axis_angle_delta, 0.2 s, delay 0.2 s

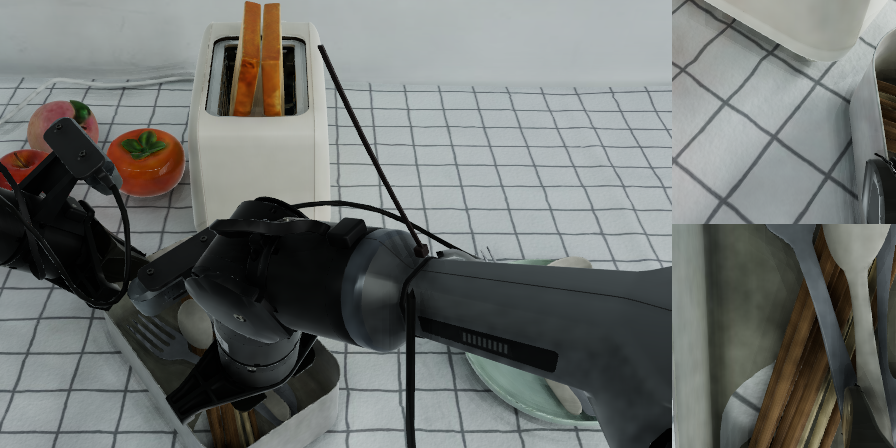R 350 80 30, 32 6 -95, 61 -78 15, 20. L 452 199 56, 41 -53 -74, -79 -62 1, 2. Camera 12 30 520, 73 -2 -68, -1 -100 2

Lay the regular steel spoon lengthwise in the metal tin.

right position: 0.5 -1.6 7.1; rotation: 0.28 0.06 -0.96 5.8; gripper: 3.1
left position: 0.0 0.0 0.0; rotation: 0.58 -0.53 -0.62 0.1; gripper: 0.0
